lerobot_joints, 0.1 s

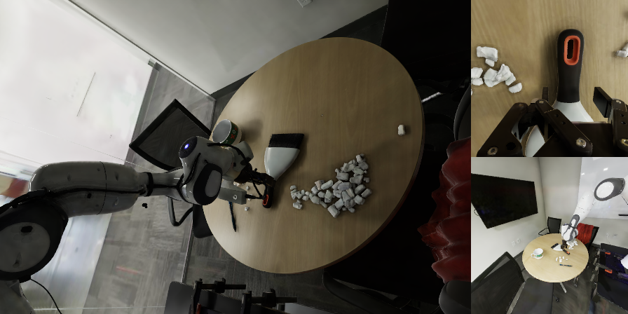R joints -5 46 -1 -117 5 164 2, 560 -64 50, 1 0 -100, 24 97 0, 62. Camera 291 -615 741, 37 67 -64, 12 -72 -68
{"j1.pos": -4.7, "j2.pos": 46.4, "j3.pos": -1.4, "j4.pos": -117.2, "j5.pos": 5.2, "j6.pos": 163.9, "j7.pos": 2.0, "grip.pos": 71}

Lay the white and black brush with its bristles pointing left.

{"j1.pos": -4.0, "j2.pos": 50.9, "j3.pos": -1.9, "j4.pos": -113.4, "j5.pos": 4.9, "j6.pos": 163.8, "j7.pos": 2.4, "grip.pos": 71}
